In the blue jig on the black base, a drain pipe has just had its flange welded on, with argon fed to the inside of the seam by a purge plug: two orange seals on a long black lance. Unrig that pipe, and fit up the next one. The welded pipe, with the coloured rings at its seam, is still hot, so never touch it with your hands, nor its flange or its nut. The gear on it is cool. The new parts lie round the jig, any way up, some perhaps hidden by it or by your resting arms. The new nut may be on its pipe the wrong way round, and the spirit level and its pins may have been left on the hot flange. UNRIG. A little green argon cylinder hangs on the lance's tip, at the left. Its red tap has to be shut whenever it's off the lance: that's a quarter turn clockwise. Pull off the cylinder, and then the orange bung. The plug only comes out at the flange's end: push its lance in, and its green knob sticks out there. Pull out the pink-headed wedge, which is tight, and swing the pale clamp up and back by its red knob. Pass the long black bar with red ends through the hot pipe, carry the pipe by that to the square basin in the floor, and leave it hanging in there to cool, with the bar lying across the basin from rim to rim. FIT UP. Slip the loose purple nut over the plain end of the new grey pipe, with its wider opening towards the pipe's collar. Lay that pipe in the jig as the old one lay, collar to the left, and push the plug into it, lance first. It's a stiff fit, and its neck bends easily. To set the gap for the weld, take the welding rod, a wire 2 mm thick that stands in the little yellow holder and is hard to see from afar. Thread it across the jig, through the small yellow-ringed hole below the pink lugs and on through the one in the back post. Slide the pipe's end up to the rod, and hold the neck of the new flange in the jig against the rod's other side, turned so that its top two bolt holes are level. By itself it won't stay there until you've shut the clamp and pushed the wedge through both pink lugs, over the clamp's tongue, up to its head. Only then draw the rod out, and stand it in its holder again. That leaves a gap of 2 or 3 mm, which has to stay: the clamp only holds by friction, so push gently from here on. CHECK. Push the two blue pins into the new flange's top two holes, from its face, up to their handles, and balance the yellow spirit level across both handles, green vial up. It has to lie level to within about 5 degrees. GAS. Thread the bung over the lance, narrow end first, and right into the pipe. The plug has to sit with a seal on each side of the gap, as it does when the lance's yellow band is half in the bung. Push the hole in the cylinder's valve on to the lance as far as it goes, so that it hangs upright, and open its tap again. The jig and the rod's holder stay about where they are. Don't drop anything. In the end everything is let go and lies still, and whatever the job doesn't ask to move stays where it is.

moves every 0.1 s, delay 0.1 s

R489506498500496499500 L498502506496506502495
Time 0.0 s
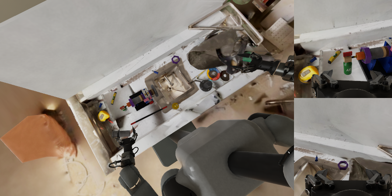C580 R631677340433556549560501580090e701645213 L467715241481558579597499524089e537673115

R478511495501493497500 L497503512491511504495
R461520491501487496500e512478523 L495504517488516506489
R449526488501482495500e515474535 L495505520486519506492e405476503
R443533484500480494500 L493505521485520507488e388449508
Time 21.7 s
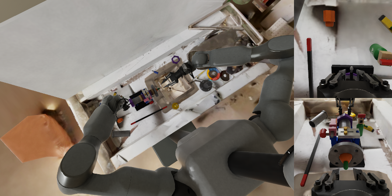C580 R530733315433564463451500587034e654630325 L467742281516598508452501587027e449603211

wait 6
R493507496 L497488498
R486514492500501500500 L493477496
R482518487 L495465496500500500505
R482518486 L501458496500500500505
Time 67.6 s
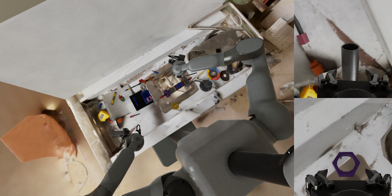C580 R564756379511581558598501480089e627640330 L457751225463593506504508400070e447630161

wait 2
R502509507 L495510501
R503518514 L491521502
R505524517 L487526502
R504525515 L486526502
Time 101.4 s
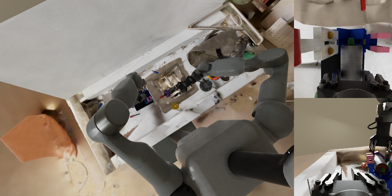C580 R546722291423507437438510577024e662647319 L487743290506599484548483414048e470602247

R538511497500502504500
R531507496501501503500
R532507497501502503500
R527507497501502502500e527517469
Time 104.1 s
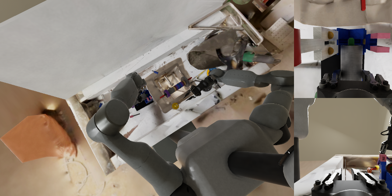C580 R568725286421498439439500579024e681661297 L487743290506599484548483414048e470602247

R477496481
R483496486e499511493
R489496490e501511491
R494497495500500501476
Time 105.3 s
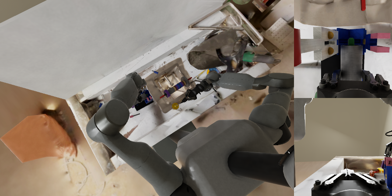C580 R560724279421498439439500579001e681664295 L487743290506599484548483414048e470602247

R500459500
R499466500
R499476499502499501500
R494492495508497502500e503501496
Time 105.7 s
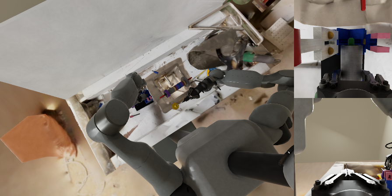C580 R560709279421498438438500579002e686656295 L487743290506599484548483414048e470602247

R489504491515495503500e499510496
R482511485519494505500
R478514481523493506500
R477513480524492507500
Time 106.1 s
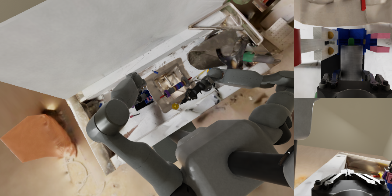C580 R557713276425509435434484573002e685657295 L487743290506599484548483414048e470602247

R477512481524491508500
R476513481524491507500
R476512480524491507500
R476512479524491507500
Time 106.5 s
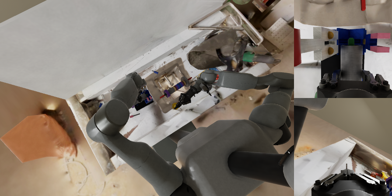C580 R548724268432532433428452550002e681665295 L487743290506599484548483414048e470602247

R476513479524491507500e488523495
R475512479524491507500
R475512478523492507500
R476512476523491507500
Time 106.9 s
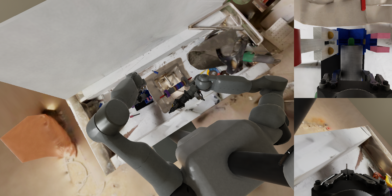C580 R539732263437551441428434519002e676673294 L487743290506599484548483414048e470602247

R477513475523491507500
R476512475523491507500
R477513474523491506500e478521499
R479511475520492505500e479518500
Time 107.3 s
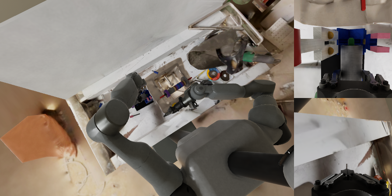C580 R531741256439566456433428485002e670682292 L487743290506599484548483414048e470602247

R482508478517492505500
R489502486509495503500
R495497491
R497496498
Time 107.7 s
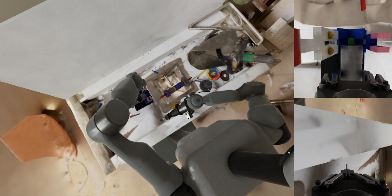C580 R526745250439571464438430466002e664687291 L487743290506599484548483414048e470602247

R498497499
R498497498
R498497498
R498497499
R498497499
R499497499
R499497499
R499497499
R499498499
R499498499
R499498499
R499498499
R499498499
R499498499
R499498499
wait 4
R499500503
R498500506500501500500
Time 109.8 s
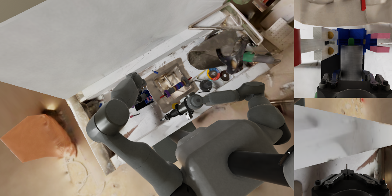C580 R526744250439571464438430465002e663687291 L487743290506599484548483414048e470602247

R498501507
R499502505
R499502505
R498501505
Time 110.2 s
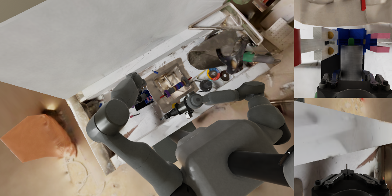C580 R525744252439571465438430466002e663687292 L487743290506599484548483414048e470602247

R498501506
R498501505
R498501504
R499501502
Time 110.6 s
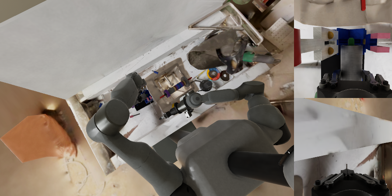C580 R524744253439571465438429466002e663687292 L487743290506599484548483414048e470602247

R500501502
R501501501
R501502501
R501502501
R500502501
R500502501
R501502501
R501502501
R501501501
R501501501
R501502501
R501502503500501500508
R501503505
R500504506
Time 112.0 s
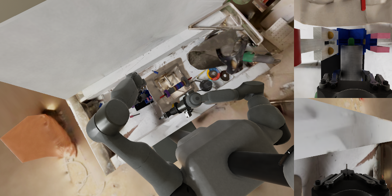C580 R524743253438570465438429466002e662687292 L487743290506599484548483414048e470602247

R499504507
R498502507
R497501507
R497501507
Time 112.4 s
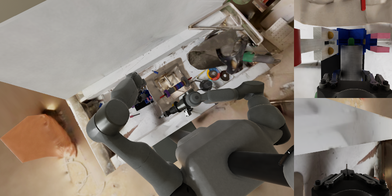C580 R523744255439571465438429466002e662687293 L487743290506599484548483414048e470602247

R497501508
R495501512
R494501515
R493501517
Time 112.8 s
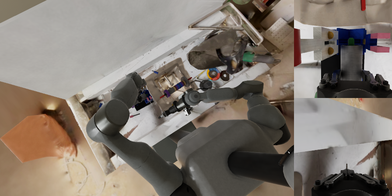C580 R523744255439570463438429466002e661687293 L487743290506599484548483414048e470602247

R494501517502503500500
R494501519503503500500
R494501519502503500500
R493500519502503500500
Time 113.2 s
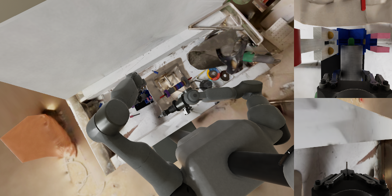C580 R522744256440570463438429467002e660687294 L487743290506599484548483414048e470602247

R493501519502503501500
R493500519502502501500
R495501520503502500500e497496507
R495500518503503500500
